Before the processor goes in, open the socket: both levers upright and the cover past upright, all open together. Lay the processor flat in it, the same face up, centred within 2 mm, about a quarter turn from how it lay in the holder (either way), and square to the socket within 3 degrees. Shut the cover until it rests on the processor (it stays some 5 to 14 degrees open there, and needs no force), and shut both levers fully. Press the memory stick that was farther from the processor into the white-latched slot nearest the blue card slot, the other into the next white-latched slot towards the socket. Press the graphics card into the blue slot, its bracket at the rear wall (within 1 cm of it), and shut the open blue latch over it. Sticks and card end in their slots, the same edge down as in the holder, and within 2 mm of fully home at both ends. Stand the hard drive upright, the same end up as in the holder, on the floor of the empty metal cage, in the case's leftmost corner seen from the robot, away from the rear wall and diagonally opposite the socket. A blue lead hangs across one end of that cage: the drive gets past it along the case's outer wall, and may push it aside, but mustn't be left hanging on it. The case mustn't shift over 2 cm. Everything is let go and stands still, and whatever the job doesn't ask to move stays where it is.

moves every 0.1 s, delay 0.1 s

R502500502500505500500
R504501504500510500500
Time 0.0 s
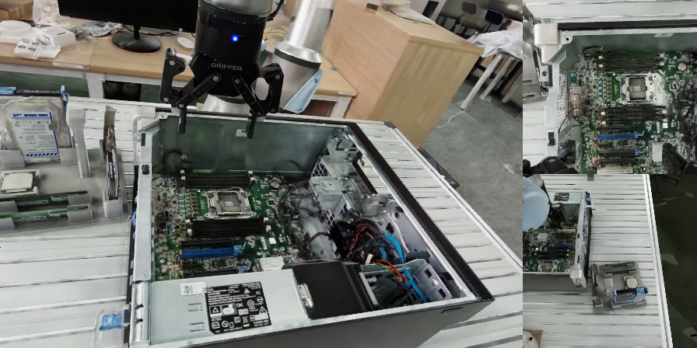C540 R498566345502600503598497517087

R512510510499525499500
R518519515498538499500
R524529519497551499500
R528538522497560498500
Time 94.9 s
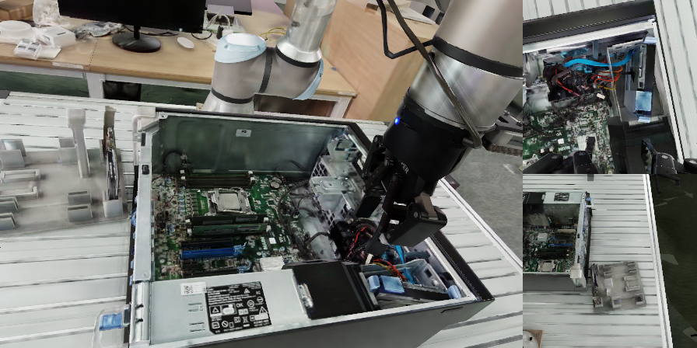C540 R546569316504600499498499400050

R400496548507535496500
R399496548507535496500
R399497548507535496500
R399497547507535496500
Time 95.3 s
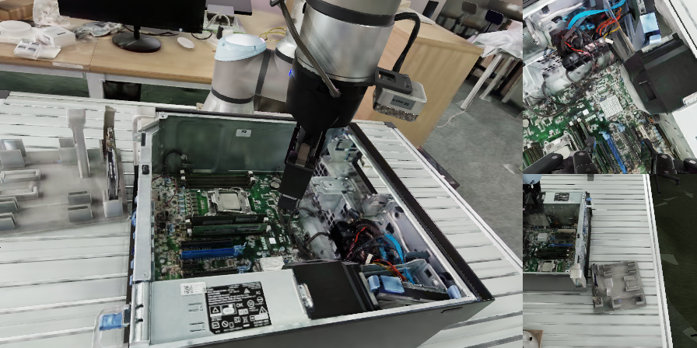C540 R522569327507600504470506405049

R399497547507535496500
R399497547507535496500
R399497547507535496500
R399497548507535496500
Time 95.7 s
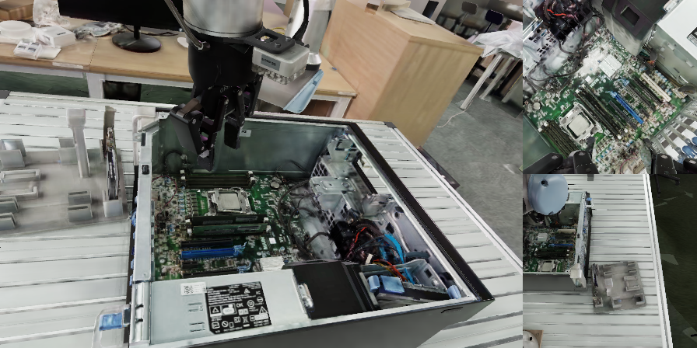C540 R497568339512599507444513418049

R399497548508535496500
R399497548508535496500
R404505545507533496500
R408513542507532497500
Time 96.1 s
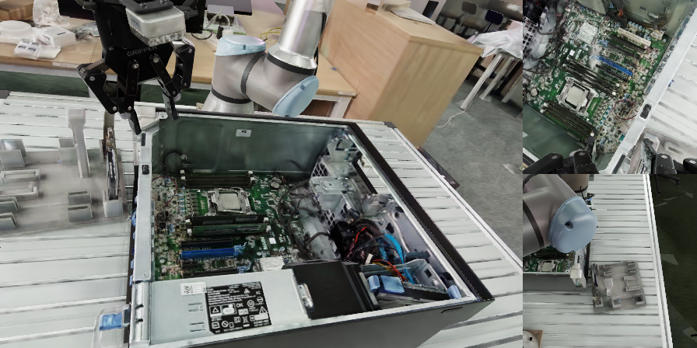C540 R473568350519598510423521439049

R424531534505526498500
R439547528504521498500
R459550519503514499500
R474548512502509499500
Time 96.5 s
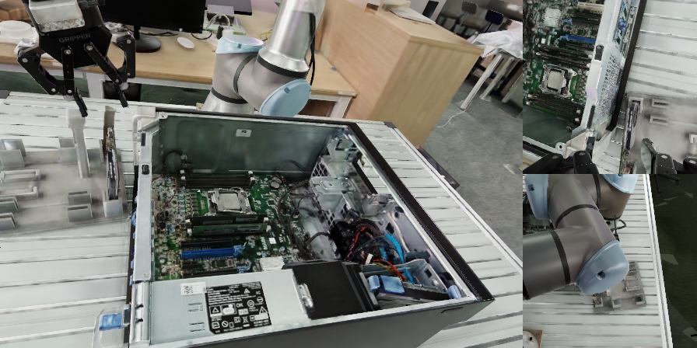C540 R454574359523597510412525459049

R486535506501505500500
R492522503
R496512501
R498506500
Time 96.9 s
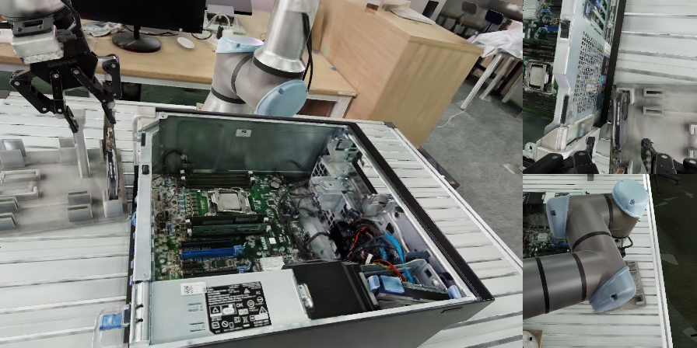C540 R450583361525596510410527465049

R498502499
hold
hold
hold
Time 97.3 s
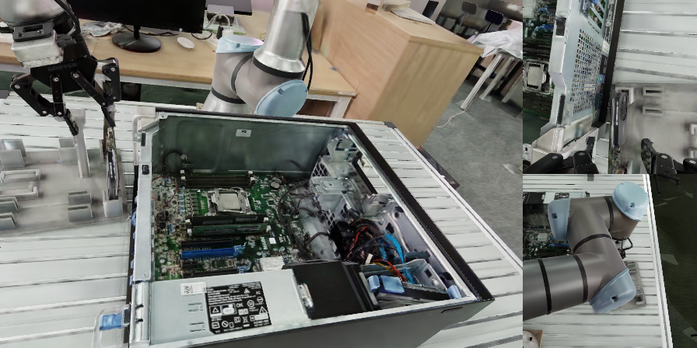C540 R449585361525596510410527465049

R500506500
R501512500
R504526502
R506537503
R507543503
R507546503
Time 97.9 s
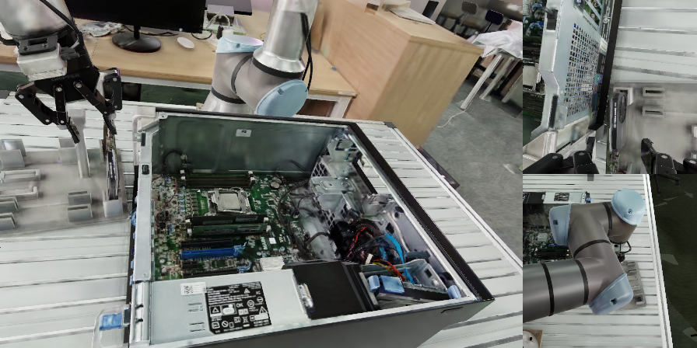C540 R450588362524597510410526465049

R506543502
R505539502
R503533501
R503528501
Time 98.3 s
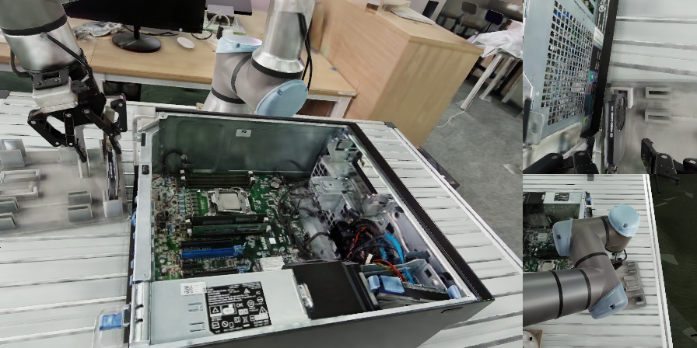C540 R451600362524597510410526465049

R501522500499500501500
R501518500499500502500
R499514499498500504489
R498510499497500506489
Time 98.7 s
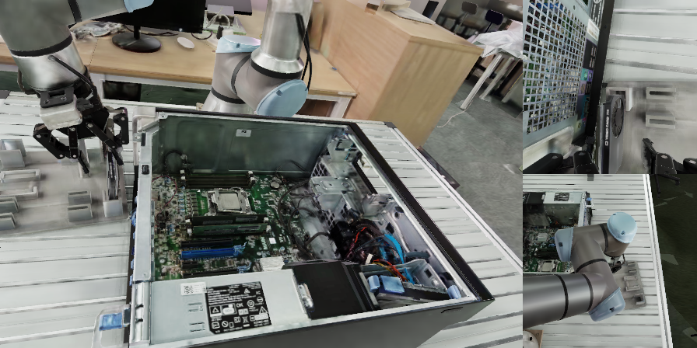C540 R451606362524597509410525465049

R497507498497501508482
R497504498497501509482
R497502498497501509482
R497500498497501509487
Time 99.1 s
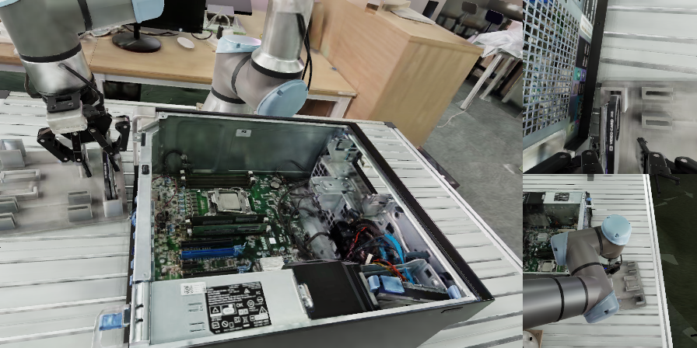C540 R451608362519598507408520465038

R498500499497501507465
R499499499498500505468
R499499499499500503471
R500499499499500501474
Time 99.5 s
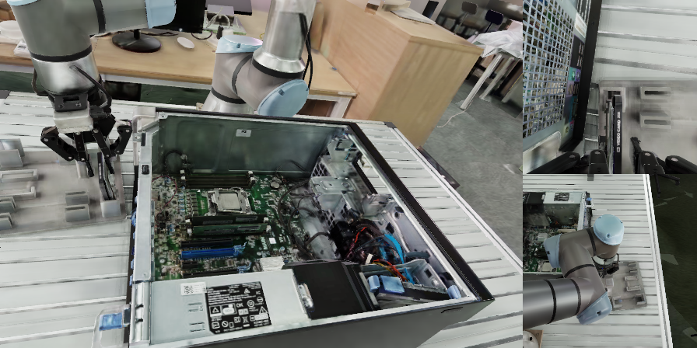C540 R450608362512599505407513466021

R500499499499500501483
R500499500499500500483
R500499500500500500483
hold
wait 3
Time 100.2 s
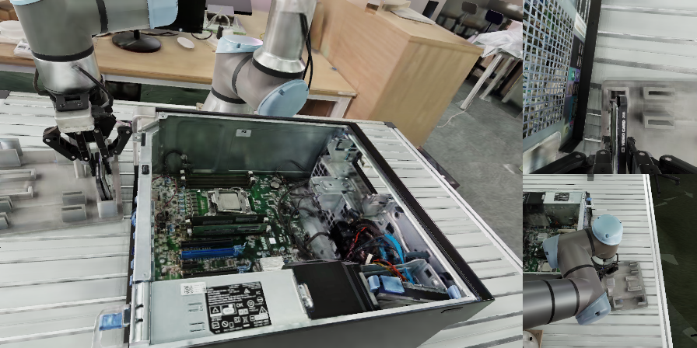C540 R450608362512599505407513466017

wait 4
R500495499
R500491499
R499479499
R498468499
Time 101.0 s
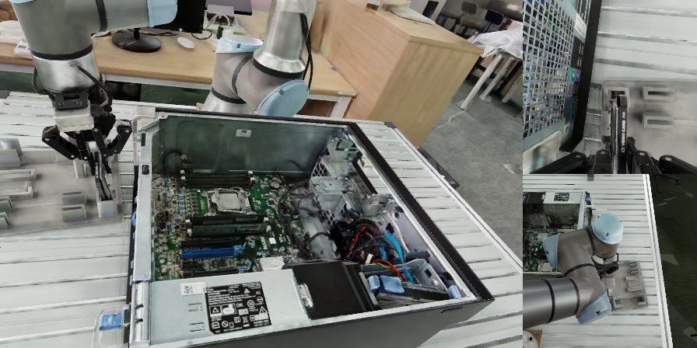C540 R450607362512599505407513466017

R498464499
R498463499
R498472500
R499481500
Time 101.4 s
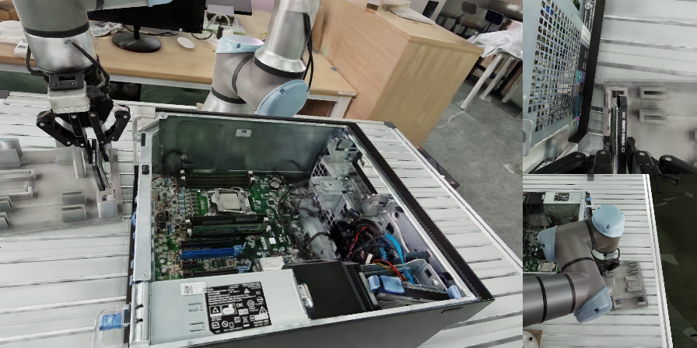C540 R450600362512599505407513466017

R499489500
R499494500
R499497500
hold
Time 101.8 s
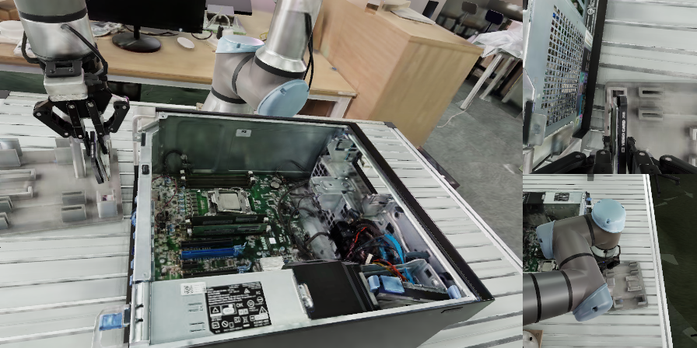C540 R449596361512599505407513466017

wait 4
R501492500
R501484500
R501460500
R500439500
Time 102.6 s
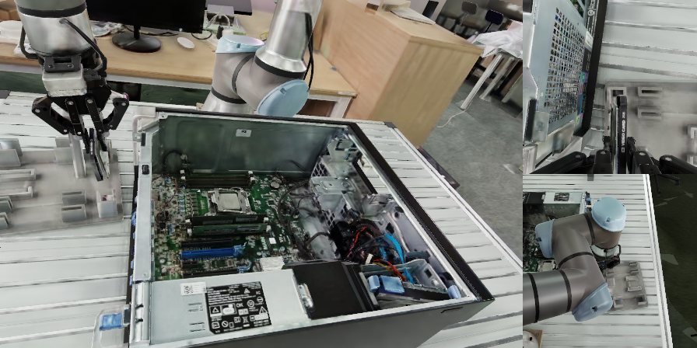C540 R449594362512599505407513466017

R502419499499499500490
R504405499499498500490
R515406494499490500490
R526411489498483500490
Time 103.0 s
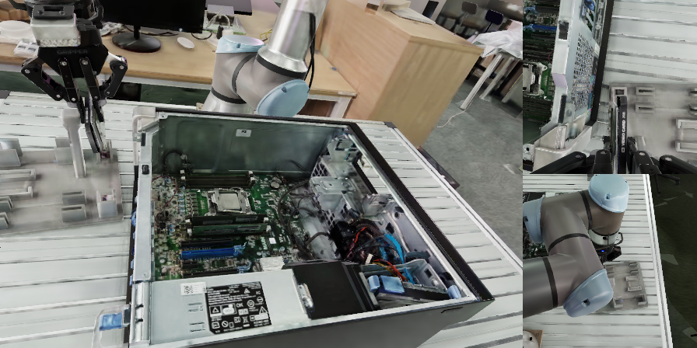C540 R449577361512599504407513465017

R548428479497470500490
R565444471496458500490
R581461464495448501490
R591474459494441501490
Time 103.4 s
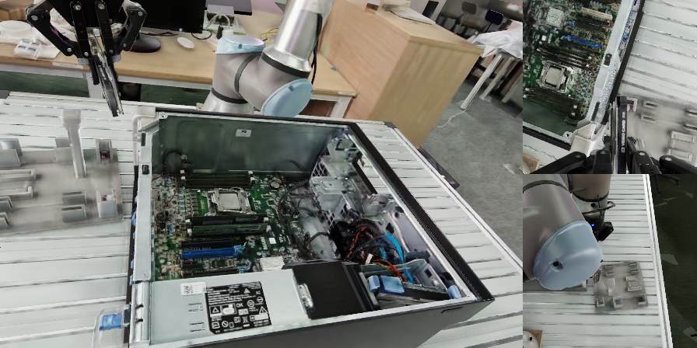C540 R459558357511599505417511446017

R597482457493437501490
R601487455493434500490
R602491455493434500490
R602495454494434500490
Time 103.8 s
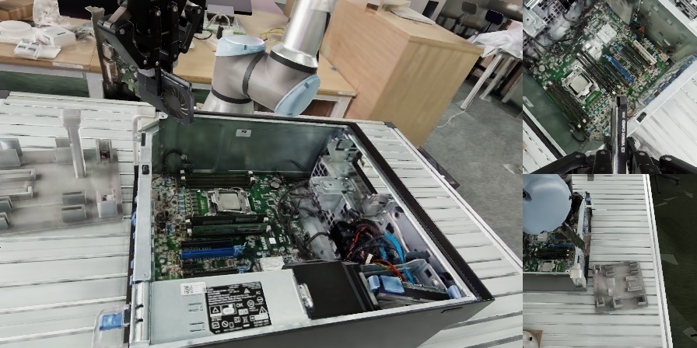C540 R481553346508600504454507411017

R592508459494440500490
R582521463495447500490
R562541472496460500490
R546557479497470500490
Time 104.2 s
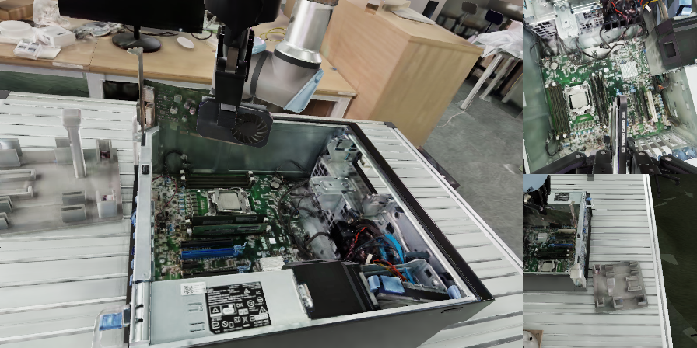C540 R503554336506600502503502400017

R529570488498482500490
R518576494499489500490
R510579497500494500490
R505580500
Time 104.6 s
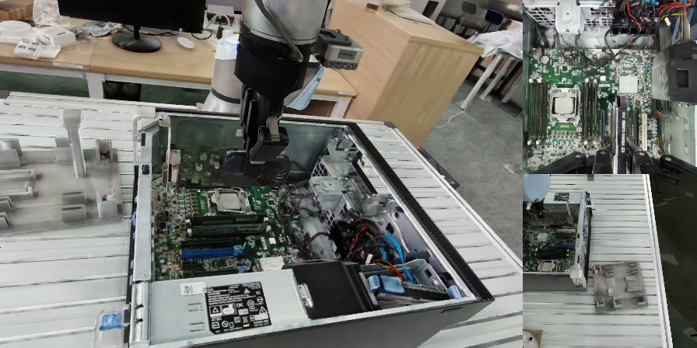C540 R511566332506600501521500402017

R503581500
R502581501
R502570501
R501560502
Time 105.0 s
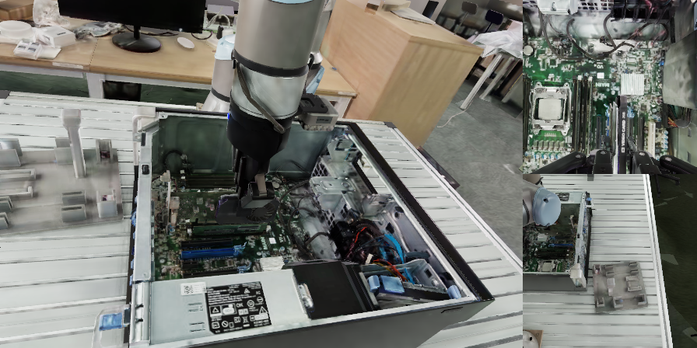C540 R512588332506600501524500403017

R501541502
R501526502
R501515501
R501508501
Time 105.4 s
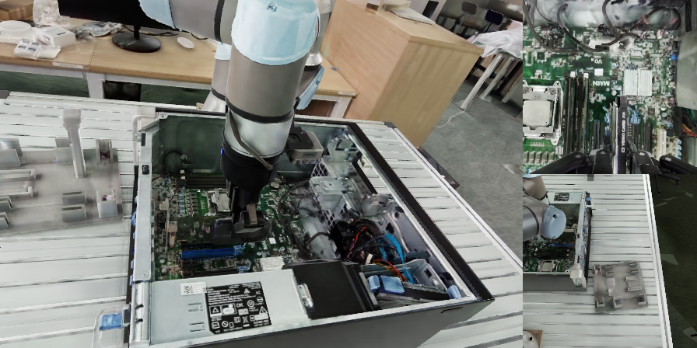C540 R512598332506600501524500403017

R501505501
R501503501
R501503501
R501502501
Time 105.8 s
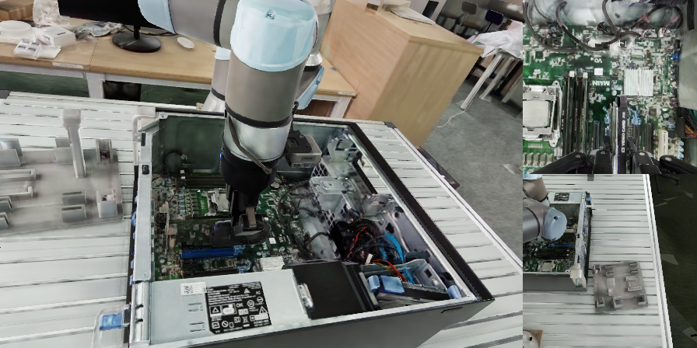C540 R512600332506600501524500403017

hold
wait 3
R496502498
R491504497500501500490
R487505496
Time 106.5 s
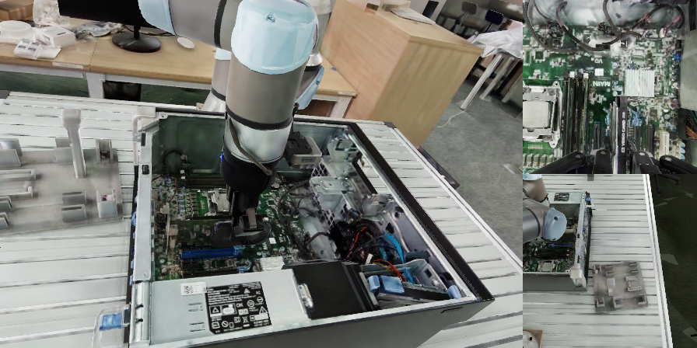C540 R512600332506600502524500403017

R484505495
R487505496
R490505497
R494505498
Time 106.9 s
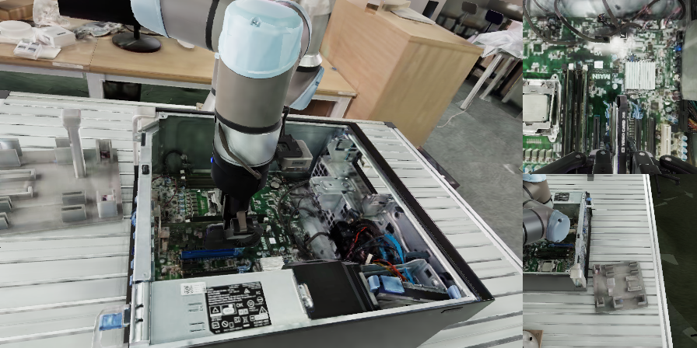C540 R509602331506600502523500403017

R496505498
R498505499
R499505500
R499505500
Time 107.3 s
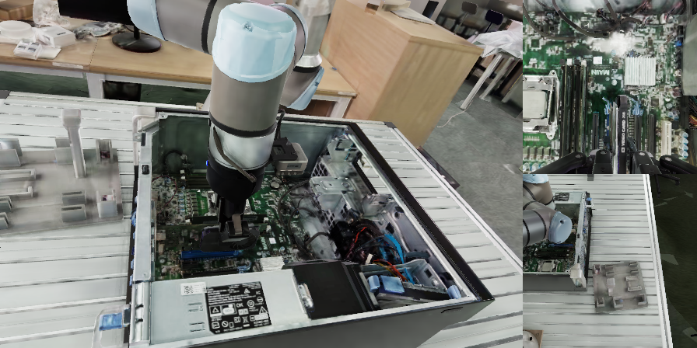C540 R508603331506600502523500403017

R499504500
R499504500
R499504500
R499504500
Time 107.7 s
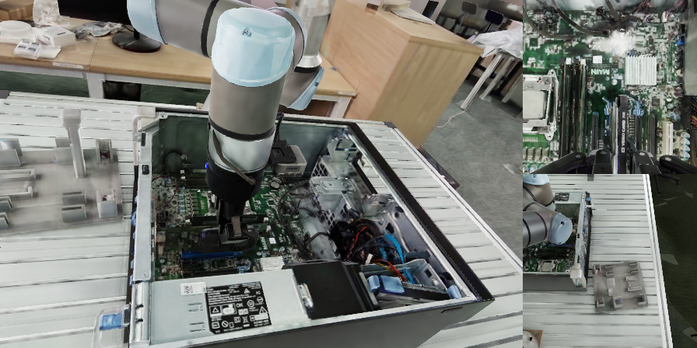C540 R508604331506600502523500403017

R499504500
R499505500
R499505500
R499506501499500500490
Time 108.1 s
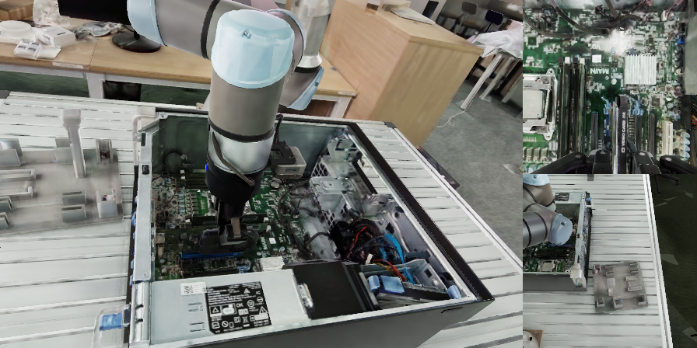C540 R508604331506600501523500403017

R499507502498500499490
R500500500500500500490
hold
R500499500
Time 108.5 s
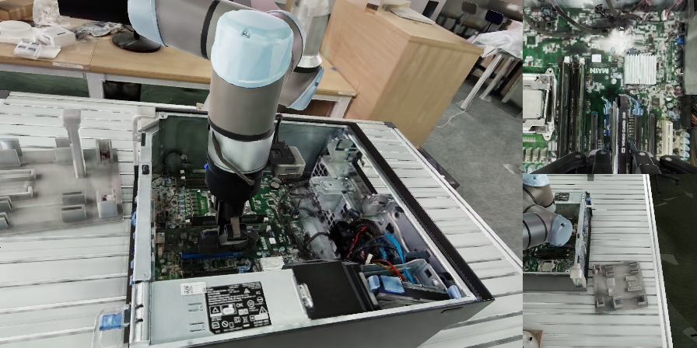C540 R508604331506600500523499403017

R501495498
R501491495
R501491495
R501492495
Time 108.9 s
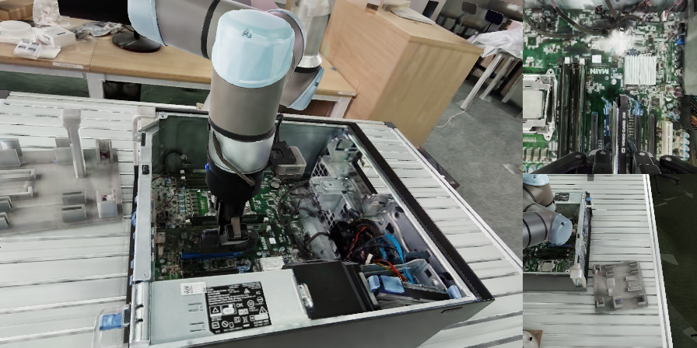C540 R508604330506600501523500403017

R500494497
R500496498
R500497498
R500498499
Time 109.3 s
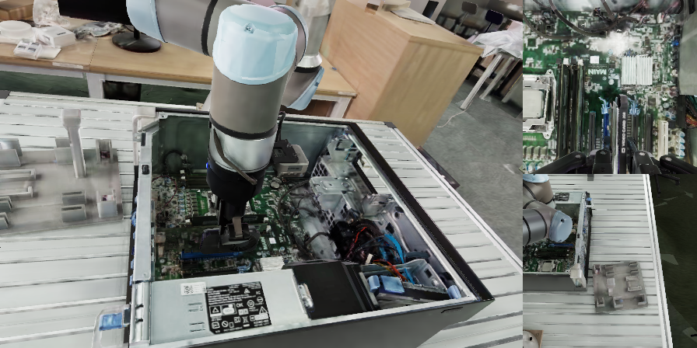C540 R508603330506600501523500403017

R500498499
R500498499
R500498499
R500498499
R500498499
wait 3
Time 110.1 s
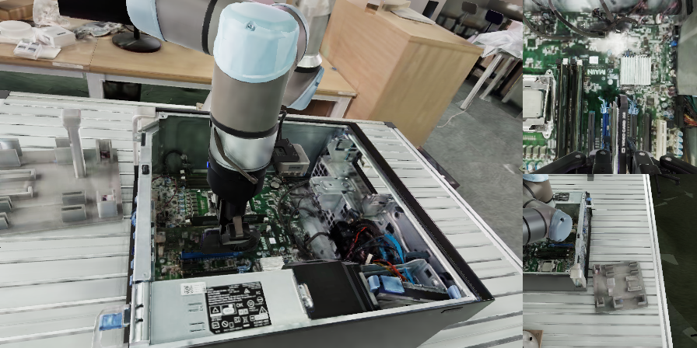C540 R508602329506600501523500403017

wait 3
R499501502
R498501504499500501490
R498501505498500500490
R497502506497500500490
R497503505
R498503503
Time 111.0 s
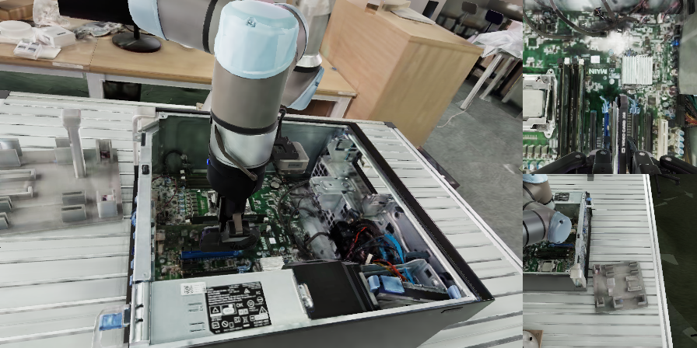C540 R508602330505600500523498403017

R499504502
R499504501
R500504501
R500504501
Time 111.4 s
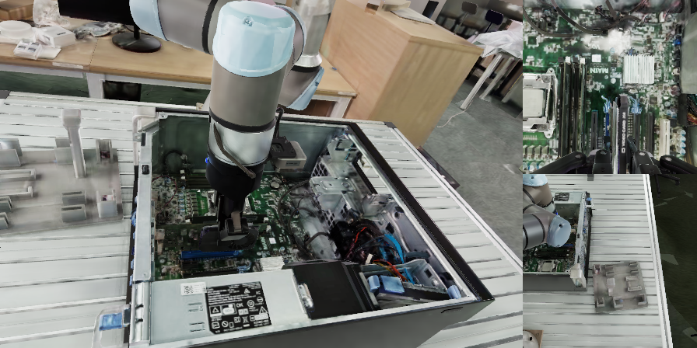C540 R508603331505600498523497403017

R500504501
R500503501
R500503500
R500502500
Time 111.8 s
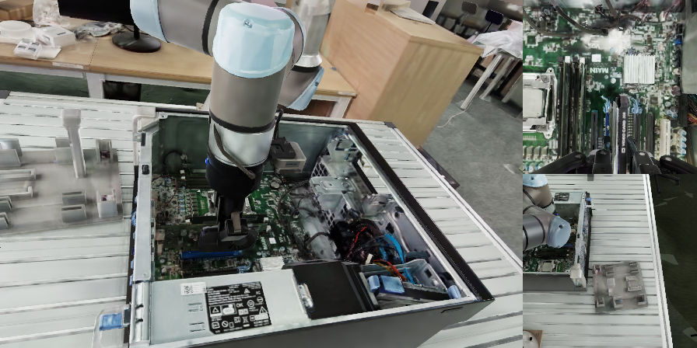C540 R508603331505600498523497403017

R500502500
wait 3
R499502501
R499502501
R499503501
R499503501
R500504501
R500504500
R500504500
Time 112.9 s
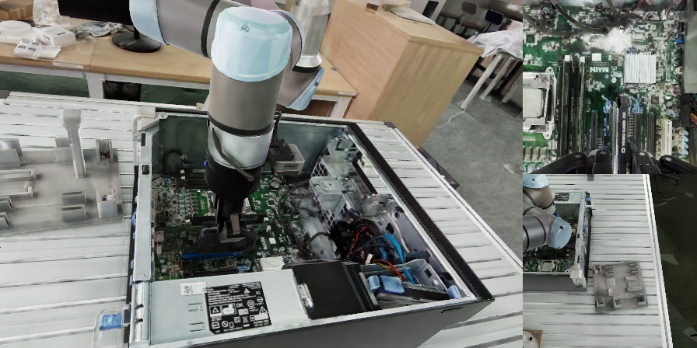C540 R508604331505600498523497403017

R500504500
R500504501
R500505501
R500500500
hold
R500499500
R500498501
R500493501
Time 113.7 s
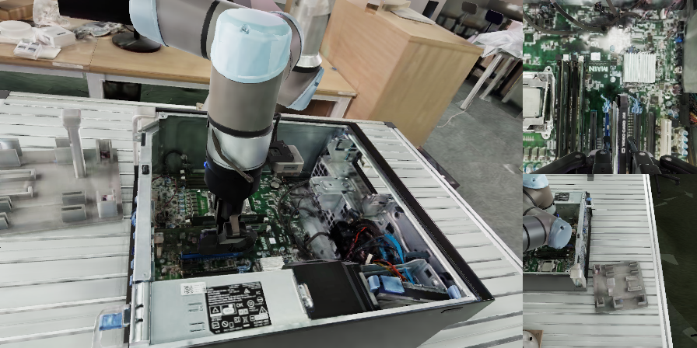C540 R507604330505600498523497403017

R500493501
R500493500
R500495500
R500497500
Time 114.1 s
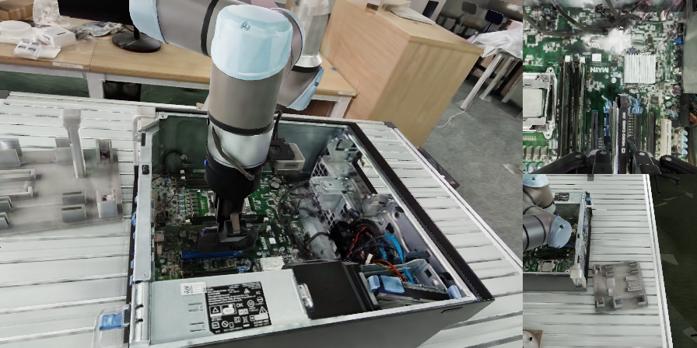C540 R508603331506600498523497403017

R500498500
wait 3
R500499499499500500490
hold
R501501499
R501502499
R501503500
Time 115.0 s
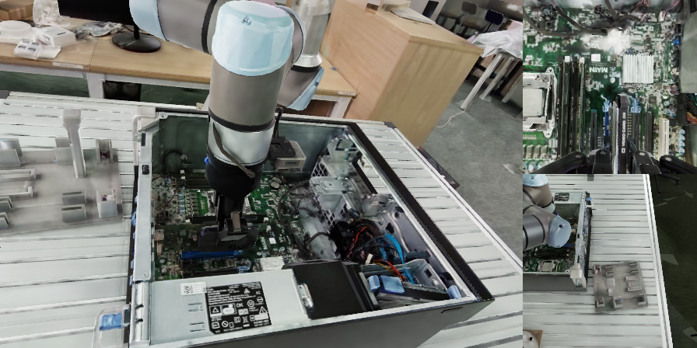C540 R508603330505600498523496403017

R501504500
R501505501
R500505501
R500505501
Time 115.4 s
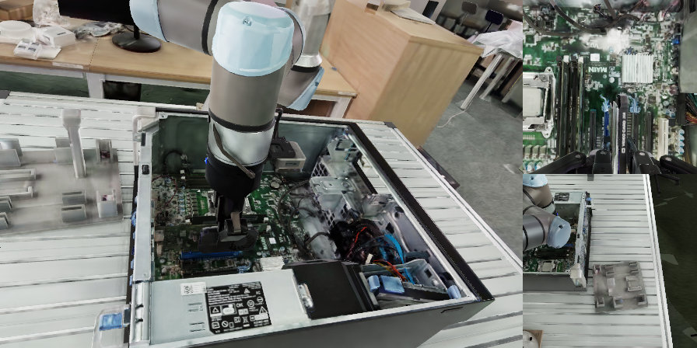C540 R508603330505600497523496403017

R500505501
R500504500
R500504500
R500504500
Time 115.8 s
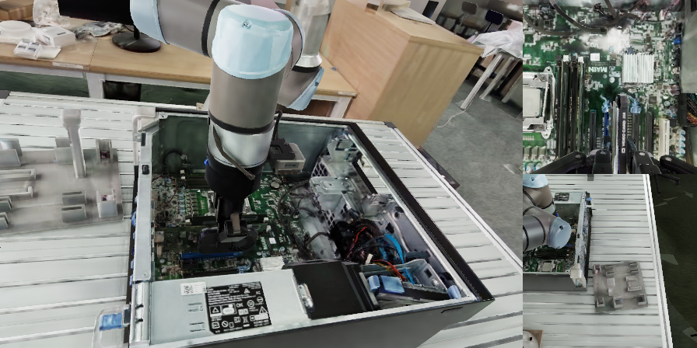C540 R508604330505600497523496403017

R500503501
R500503501
R501502501
R500502501
R500502501
R500502501
R500502501
R500502501
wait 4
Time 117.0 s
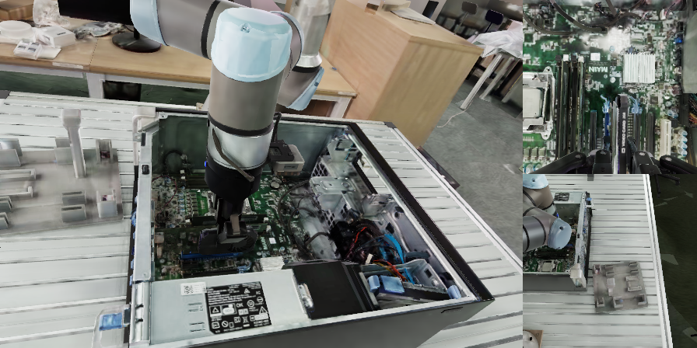C540 R508604330506600497523496403017

hold
hold
hold
hold
hold
R500500501
hold
hold
R500500502
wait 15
R500500500
hold
hold
R500501500
hold
hold
hold
hold
hold
R501498500
R501496500501499501490
R501495501
R500494502502499501490
R500495501
R500497500
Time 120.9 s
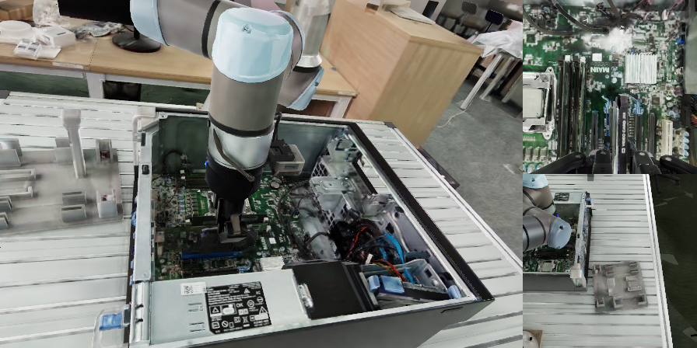C540 R508604331505600498524497403017

hold
R500500499
hold
R500502499
hold
R500502499
